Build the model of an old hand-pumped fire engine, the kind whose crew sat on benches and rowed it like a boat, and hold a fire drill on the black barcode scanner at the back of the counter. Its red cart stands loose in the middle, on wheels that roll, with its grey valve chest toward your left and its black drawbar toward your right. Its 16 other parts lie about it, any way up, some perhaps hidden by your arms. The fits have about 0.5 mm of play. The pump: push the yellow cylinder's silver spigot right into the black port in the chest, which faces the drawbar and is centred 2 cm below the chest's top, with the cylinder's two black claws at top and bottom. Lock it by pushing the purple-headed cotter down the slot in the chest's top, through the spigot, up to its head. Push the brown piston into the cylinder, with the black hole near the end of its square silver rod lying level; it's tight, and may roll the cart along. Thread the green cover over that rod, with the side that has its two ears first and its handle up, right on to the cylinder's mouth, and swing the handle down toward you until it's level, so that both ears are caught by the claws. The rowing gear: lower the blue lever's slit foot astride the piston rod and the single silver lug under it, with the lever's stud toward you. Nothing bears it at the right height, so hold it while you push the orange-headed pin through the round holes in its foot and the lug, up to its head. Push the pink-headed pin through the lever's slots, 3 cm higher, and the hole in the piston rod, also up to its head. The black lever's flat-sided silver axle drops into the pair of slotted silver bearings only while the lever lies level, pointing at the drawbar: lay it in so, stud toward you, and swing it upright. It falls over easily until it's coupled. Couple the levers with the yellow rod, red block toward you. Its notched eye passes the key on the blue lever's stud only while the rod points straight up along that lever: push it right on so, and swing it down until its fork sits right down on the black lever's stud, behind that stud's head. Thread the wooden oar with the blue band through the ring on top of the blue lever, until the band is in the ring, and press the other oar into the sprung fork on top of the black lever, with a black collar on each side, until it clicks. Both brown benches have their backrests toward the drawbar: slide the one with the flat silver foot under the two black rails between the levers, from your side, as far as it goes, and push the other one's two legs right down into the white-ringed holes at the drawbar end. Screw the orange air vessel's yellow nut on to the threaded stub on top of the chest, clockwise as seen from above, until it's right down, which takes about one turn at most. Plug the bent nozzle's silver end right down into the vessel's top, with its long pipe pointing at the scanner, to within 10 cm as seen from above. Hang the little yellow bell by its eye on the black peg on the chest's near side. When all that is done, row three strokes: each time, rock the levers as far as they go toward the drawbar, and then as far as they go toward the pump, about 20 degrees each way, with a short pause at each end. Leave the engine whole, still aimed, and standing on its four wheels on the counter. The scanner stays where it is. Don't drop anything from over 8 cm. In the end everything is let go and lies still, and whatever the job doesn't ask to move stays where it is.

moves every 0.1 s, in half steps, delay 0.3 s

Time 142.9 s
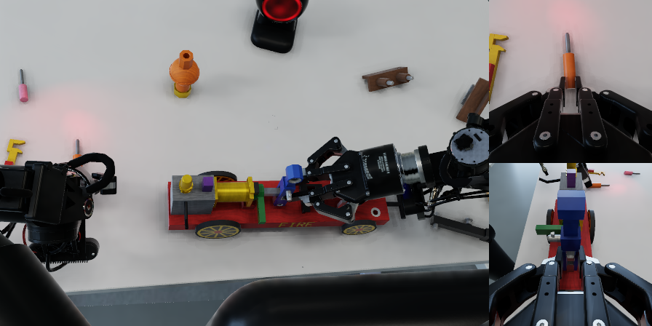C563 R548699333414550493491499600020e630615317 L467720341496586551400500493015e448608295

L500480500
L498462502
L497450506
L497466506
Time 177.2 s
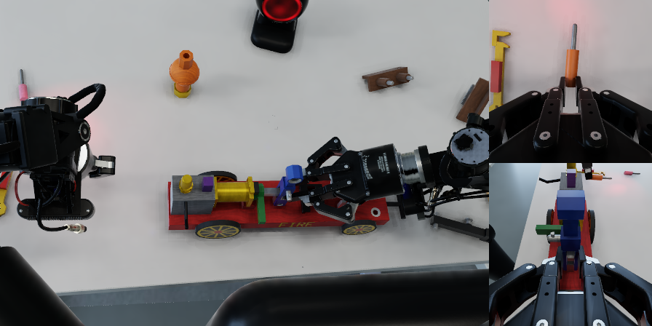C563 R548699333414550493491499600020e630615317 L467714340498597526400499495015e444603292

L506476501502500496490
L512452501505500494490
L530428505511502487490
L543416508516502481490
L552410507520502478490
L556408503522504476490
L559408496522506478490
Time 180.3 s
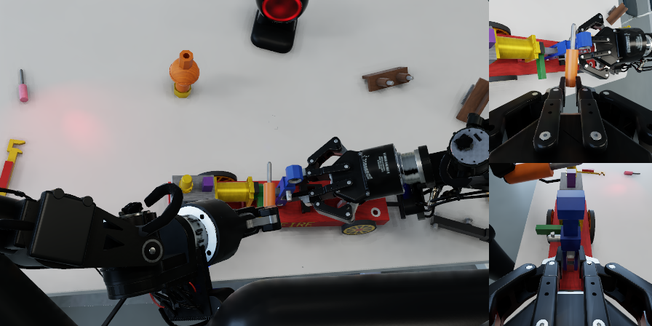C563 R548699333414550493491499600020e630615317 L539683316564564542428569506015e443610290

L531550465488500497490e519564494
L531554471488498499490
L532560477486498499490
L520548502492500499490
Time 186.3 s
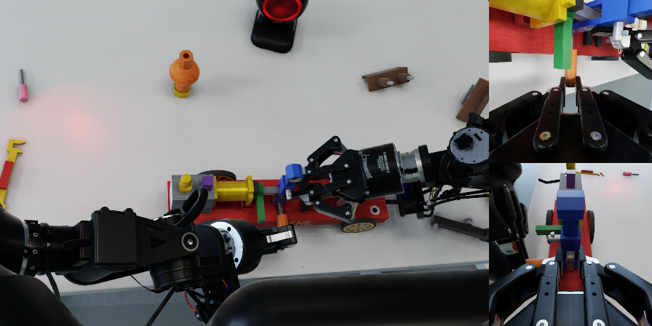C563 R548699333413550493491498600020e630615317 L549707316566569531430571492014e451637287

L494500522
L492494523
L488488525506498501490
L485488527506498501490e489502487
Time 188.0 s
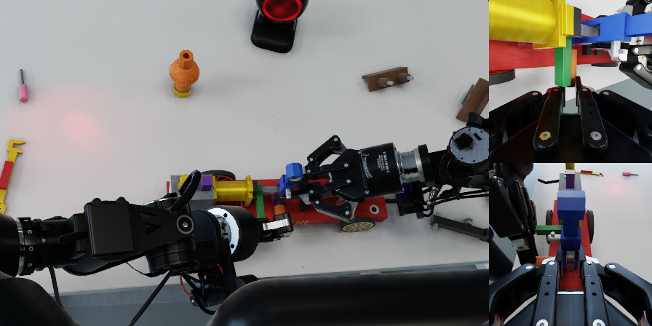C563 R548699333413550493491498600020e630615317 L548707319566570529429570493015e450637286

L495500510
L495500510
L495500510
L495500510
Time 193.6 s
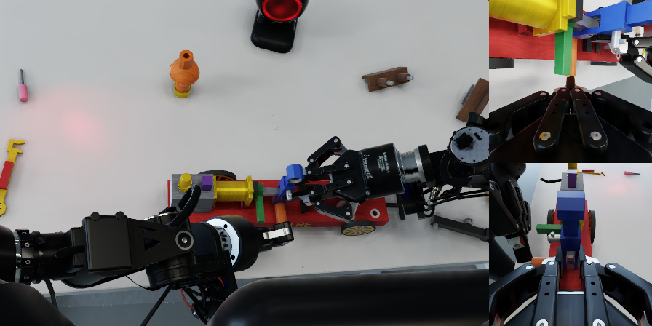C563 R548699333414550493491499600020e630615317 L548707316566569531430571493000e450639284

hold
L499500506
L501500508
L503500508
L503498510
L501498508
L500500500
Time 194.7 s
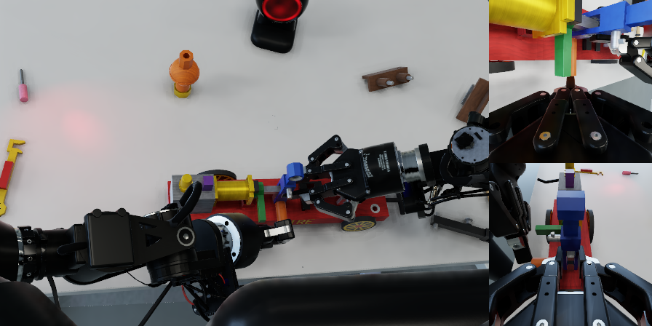C563 R548699333414550493492498600020e630615317 L549707317566569531430571493000e450639284

L498502496
L498502496
L498502496
L485488485
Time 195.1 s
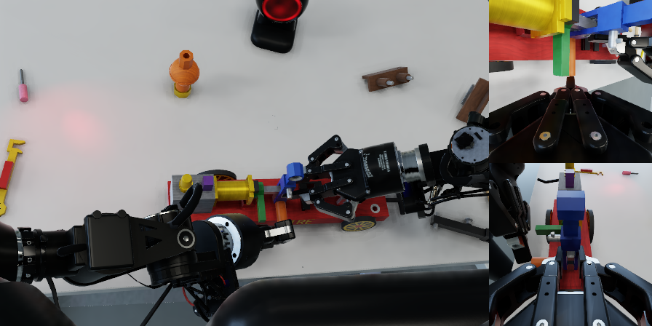C563 R548699333414550493492498600020e630615317 L549706317566568531430571494000e450639284

L470474473
L459464462
L452458455
L444442473504502500500
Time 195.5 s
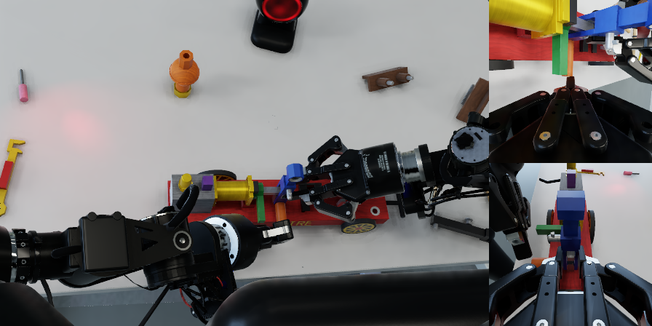C563 R548699333414550493491499600020e630615317 L548705317566568532430571494000e449638284

L436430492510502501500
L440426542522502502500
L446430581532502505500
L440442603533500509514
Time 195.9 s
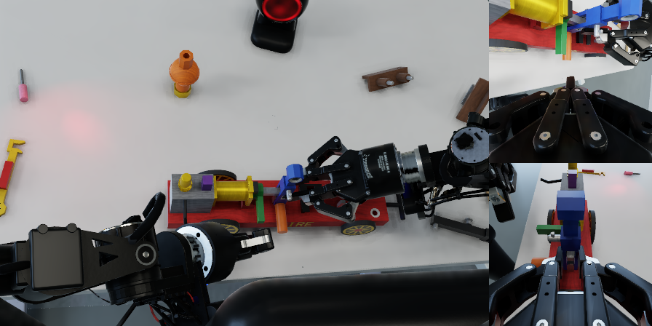C563 R548699333414550493491499600020e630615317 L538693310567567533430572496000e439628277

L432454602531496511508
L418474603525492516509
L412492596518490520500e498462504
L405508593514488521509e501470510
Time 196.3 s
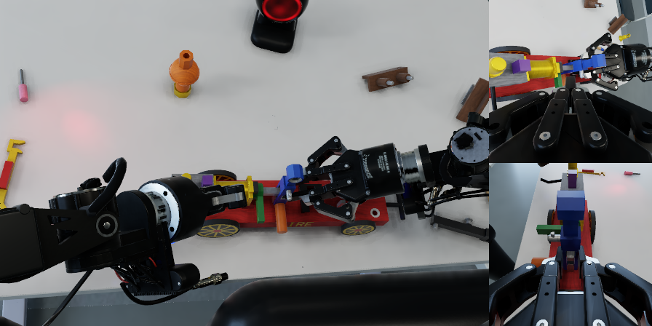C563 R548699333414550493491499600020e630615317 L526680326565561546428568511005e433616273

L401518587510486523508
L398534575504484524511
L399544565500482526508
L398550555498482526510
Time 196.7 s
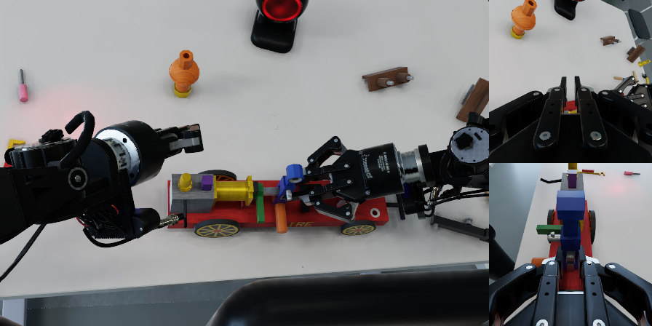C563 R548699333414550493491499600020e630615317 L508679346552562559418556513014e432610273

L399552549496482526507
L396558538493482527507
L396558534491482527500
L395558526491482527500e517504530
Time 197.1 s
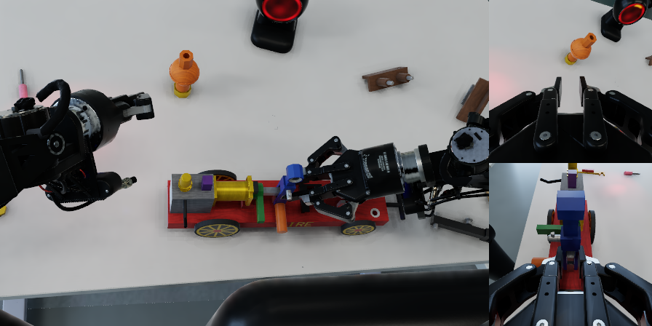C563 R548699333414550493491499600020e630615317 L486687360532569566408540502027e434611276

L395556522491482529500e519506532
L400546517491484529500
L408542513491486527500
L425546509492488521500
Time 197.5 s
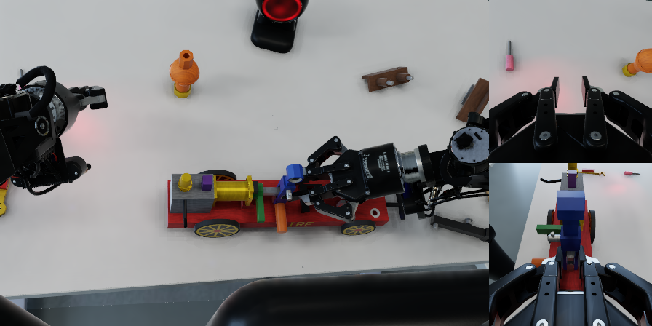C563 R548699333414550493491499600020e630615317 L466697366511575565403523490032e436612280

L443550511494490516500
L469554509495496510500
L489554511496500504500
L502536504
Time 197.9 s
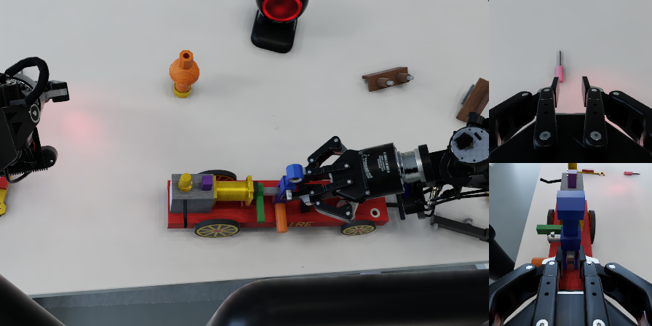C563 R548699333414550493491499600020e630615317 L444705372487577562403503477032e440616285

L505520492
L505512490
L503510492
L503510492
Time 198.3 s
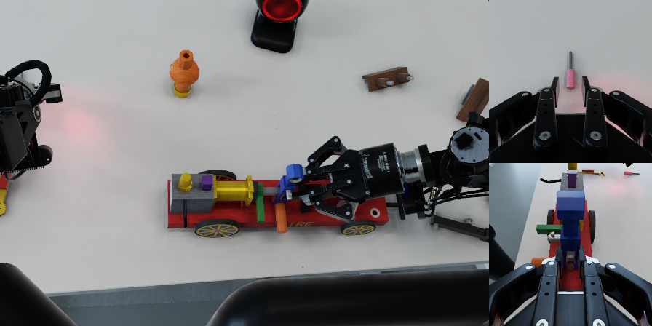C563 R548699333414550493491499600020e630615317 L441712375484577561403500476032e444621289

L503510490
L501508492
L500504496
hold
hold
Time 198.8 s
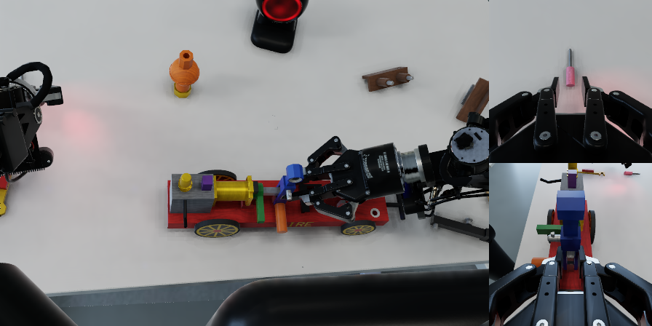C563 R548699333414550493491499600020e630615317 L441713374484578561403499476032e444622289

hold
L499512510
L496524522
L498528524
L500528520
L501522514
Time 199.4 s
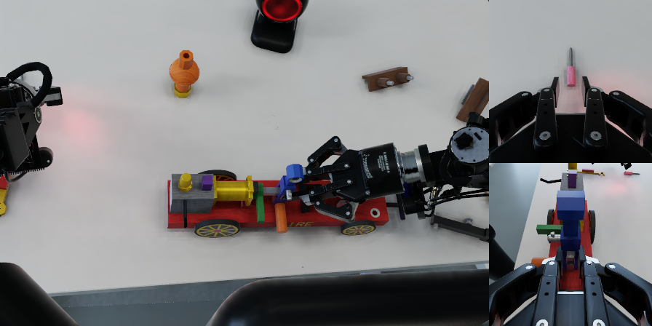C563 R548699333414550493491499600020e630615317 L441714374484578560403499476032e445622289

L501516510
L500508504500500500468
L500504500500500500467
L500500500500500500480
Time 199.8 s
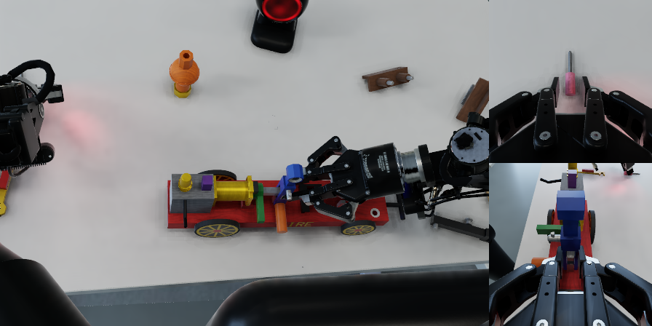C563 R548699333414550493491499600020e630615317 L440719379484578560403499476032e451628293

L500500500500500500488
L500500500500500500488
L500500500500500500488
L500490500
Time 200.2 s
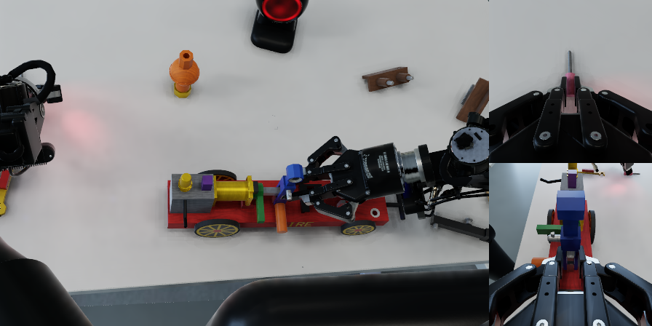C563 R548699333414550493491499600020e630615317 L440720379484578560403499476012e452628293

L500478502
L500462504
L497448508
L497462508
L497480508
L500492504
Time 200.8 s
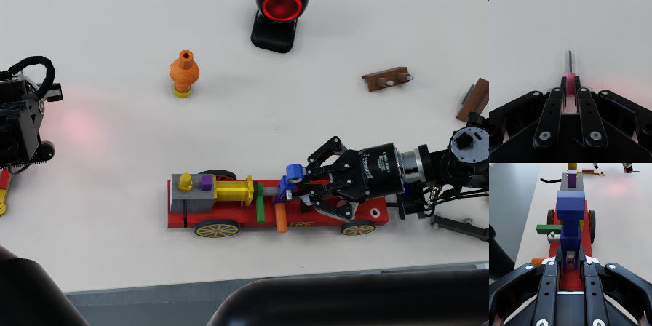C563 R548699333414550493491499600020e630615317 L441718378485579559403499476012e450626293

L500492504
L498492504
L498496504
hold
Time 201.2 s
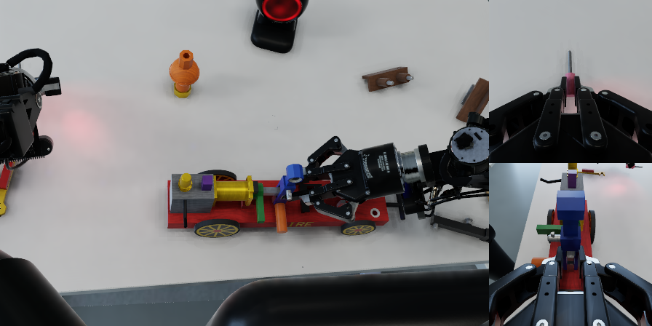C563 R548699333414550493491499600020e630615317 L441714378485579560403499476012e448623292

hold
hold
hold
L509486489500504500490
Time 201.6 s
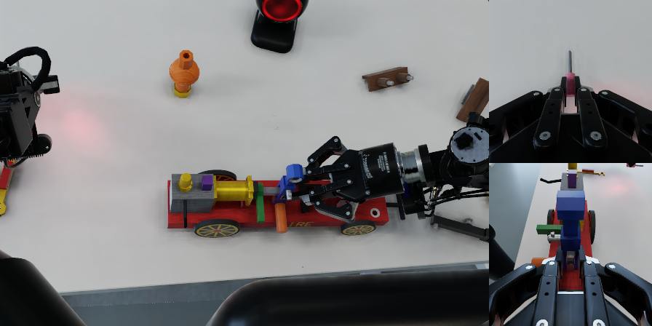C563 R548699333414550493491499600020e630615317 L440713379484579560403499476012e447622292

L516472477500506500490
L524478456498520500490
L536492437496534500490
L539504425494542499490
L539504427496544500490
L537504427498546500490
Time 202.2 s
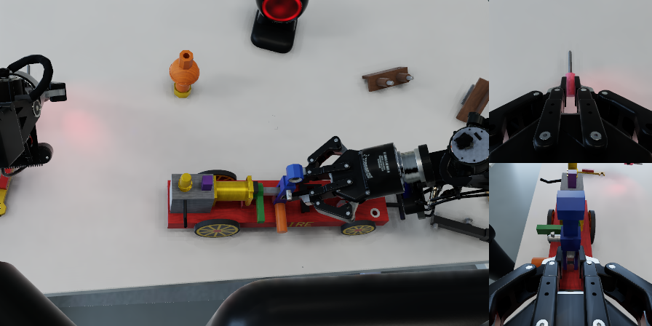C563 R548699333414550493491499600020e630615317 L446709373492579561401500487012e442618288

L539506427500548498490
L539508425502544498490
L540512419502540498490
L535526429500528498490
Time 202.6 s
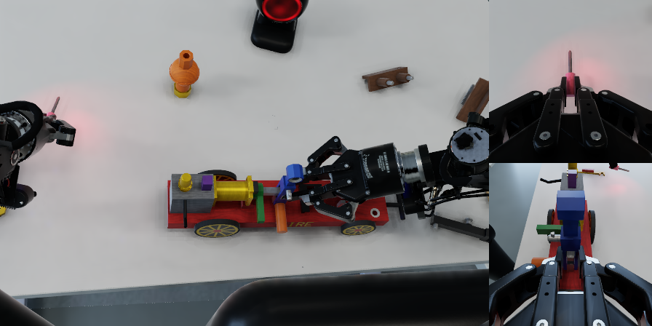C563 R548699333414550493491499600020e630615317 L456710359513580559402500522012e436613280

L526538442500518498490e500508500
L518548464498510498490e509520513
L510550483
L505532494
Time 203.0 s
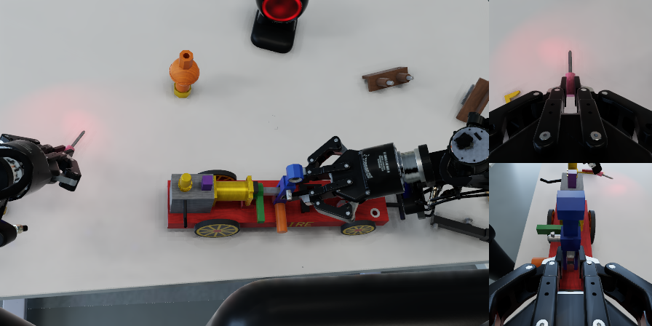C563 R548699333414550493491499600020e630615317 L463712346528578556411499545012e434611276

L503516490
L501506494
L501504494
L501504494
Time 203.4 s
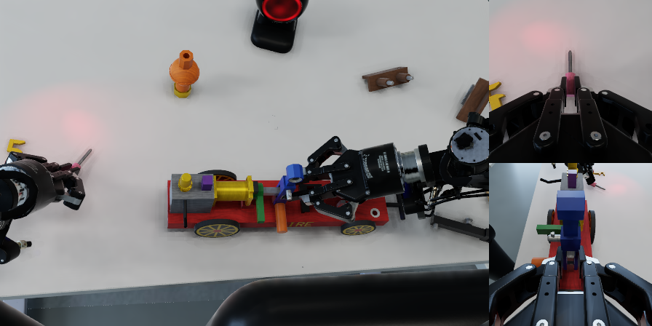C563 R548699333414550493491499600020e630615317 L465719343530578555412500548012e435615278

L501504494
L500504496
hold
hold
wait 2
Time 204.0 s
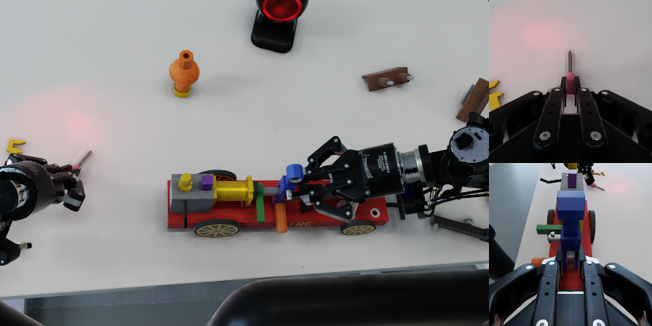C563 R548699333414550493491499600020e630615317 L465719343530578554412500548012e435615278

L500500500500500500514
L500500500500500500513
L500500500500500500510
hold
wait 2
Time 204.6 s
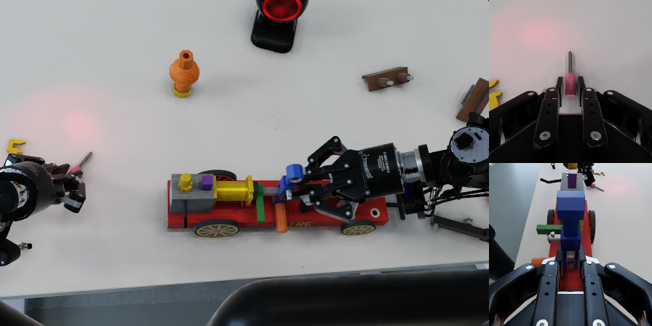C563 R548699333414550493491499600020e630615317 L465720342530578554412501548022e435615278

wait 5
L495478489
L488458481
L483454488503512512500
L486460497506524523500
L494466503507538531500
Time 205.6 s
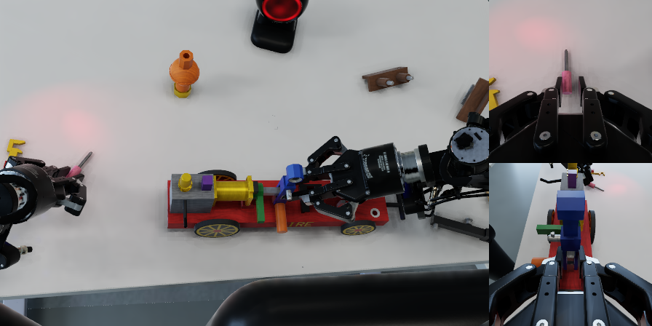C563 R548699333414550493491499600020e630615317 L465718340531579553413502549023e434613277

L493470505507548537500
L497470508506560543500
L501470508506570545500
L503470512506576545500
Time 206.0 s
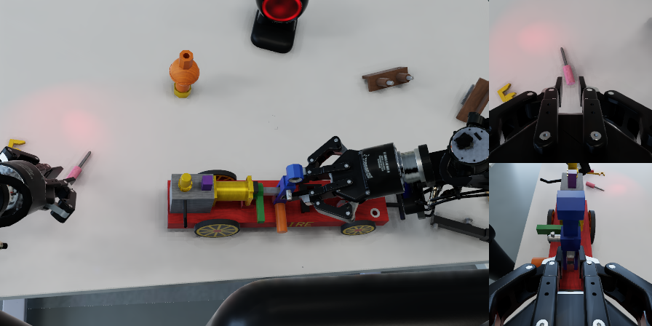C563 R548699333414550493491499600020e630615317 L463712337528583548427486566023e433606275

L503470512504578545500
L503470512502580540500e530456541
L505472515500582538500e536456544
L504470518501586536506
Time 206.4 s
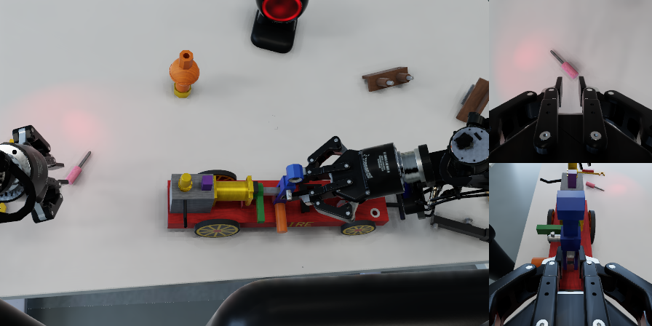C563 R548699333414550493491499600020e630615317 L462708336522590537477468592023e435599279

L506472517497586532506
L503476512495586530505
L504474516493588527500
L504480516492588523500e550480543
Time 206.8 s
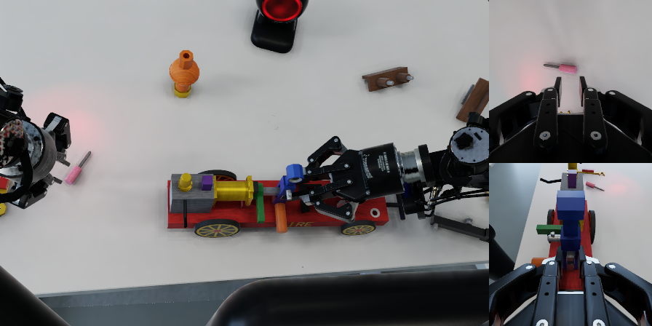C563 R548699333414550493491499600020e630615317 L462704336515596523543473586026e442592286

L508486521490588521500e554488545
L508498521488588517500
L510510517487588513500
L505520507483582510500
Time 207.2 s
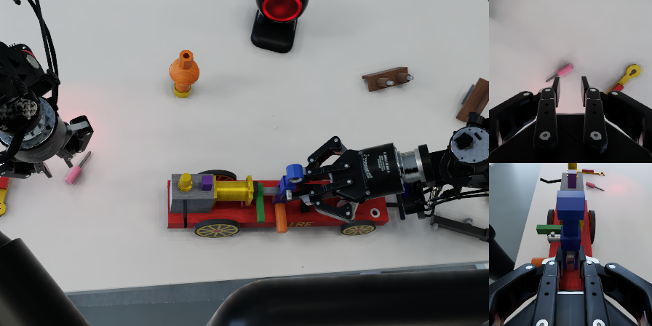C563 R548699333414550493491499600020e630615317 L462701337507599508590490542029e450589294

L508524501481578508500
L506528501484562504500e549528535
L506530499486550501500e551526531
L502538500494528501500
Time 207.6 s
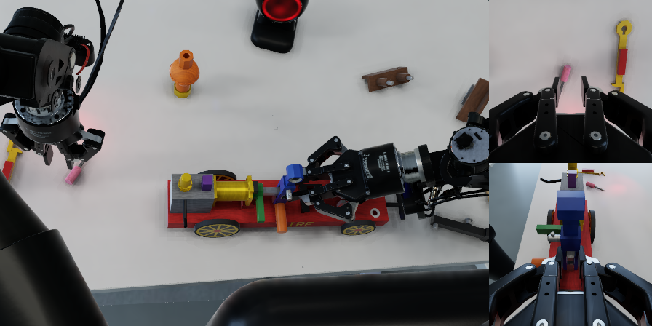C563 R548699333414550493491499600020e630615317 L462702340499600497599501487029e457591301

L504546498498508500500
L500530496
L502512498
hold
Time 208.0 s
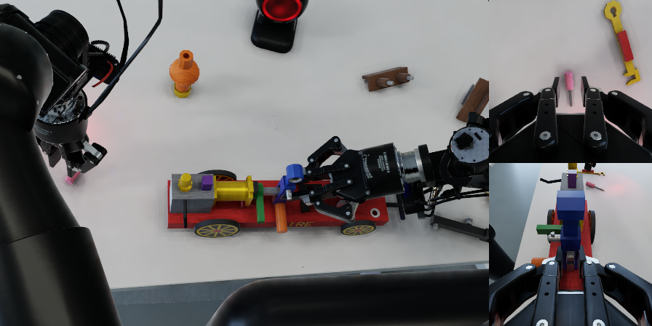C563 R548699333414550493491499600020e630615317 L463709340494599489588500453029e465598306

hold
hold
hold
L508514499500486498500
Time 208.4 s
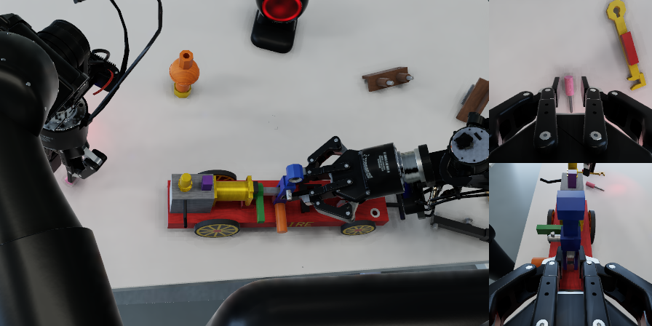C563 R548699333414550493491499600020e630615317 L463712340494599489588500453029e466601307

L513530495500472498500
L507538491500480500500
L501536490498492502500
L501526494e517518508
L502518496e517512508
L500510500500502500470
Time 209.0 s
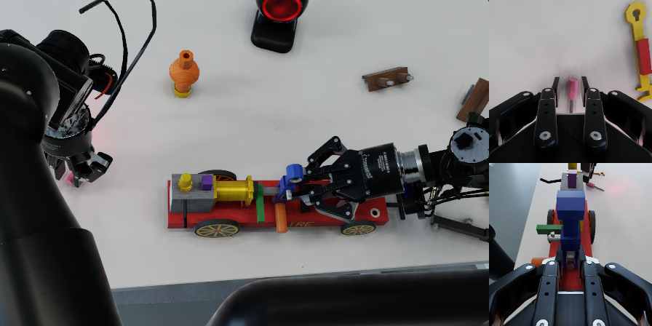C563 R548699333414550493491499600020e630615317 L464718339496599489594499465029e466605307

L502504500500500500470
L498500500500500500482
L500500500500500500487
L500500500500500500487
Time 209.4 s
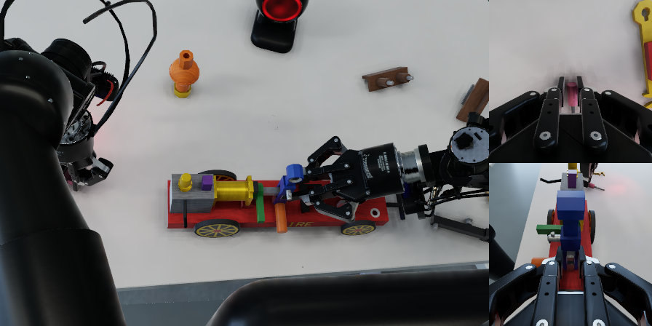C563 R548699333414550493491499600020e630615317 L465721338496599488594499465016e468608308

L500500500500500500487
L500490500
L498478500
L498462502
L497450506
L499466506
